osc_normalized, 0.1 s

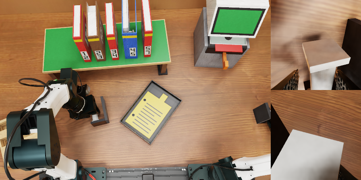R 217 -498 33, 75 31 -58, 38 -92 0, 47. L 242 206 32, -10 -32 -94, 21 -93 30, 43. Camera 16 22 931, 34 1 -94, -3 -100 -2

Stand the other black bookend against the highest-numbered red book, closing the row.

[0.000, 0.000, 0.000, 0.000, 0.000, 0.000, 0.05, 0.000, 0.000, 0.000, 0.000, 0.000, 0.000, 0.11]
